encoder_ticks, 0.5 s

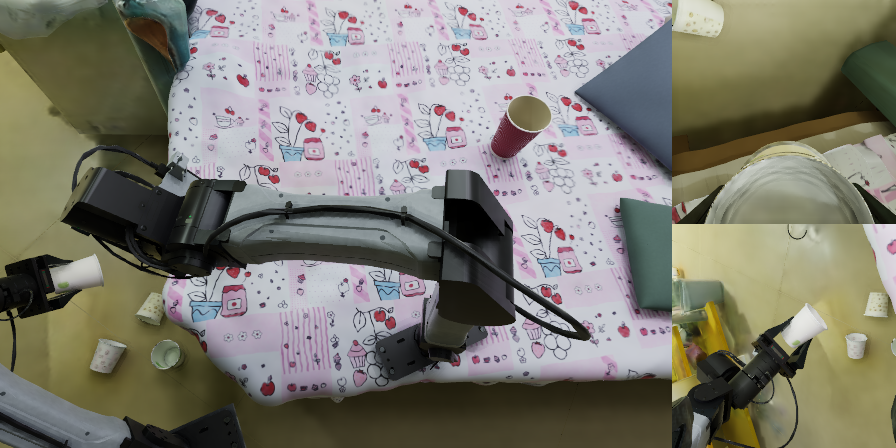R joints 57 102 84 -30 13 94, 297 159 645, 54 43 -72, -46 -57 -68, 98. L joints 33 138 81 -31 34 -48, 394 371 367, 33 -46 -83, 92 -7 40, 58. Camera 5 19 1161, 35 -23 -91, -39 -92 8
2700,3212,3009,1707,2192,3123,98,2421,3621,2974,1692,2434,1498,58

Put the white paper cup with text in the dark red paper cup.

2728,3297,3054,1789,2235,3191,98,2451,3511,2941,1544,2604,1455,56
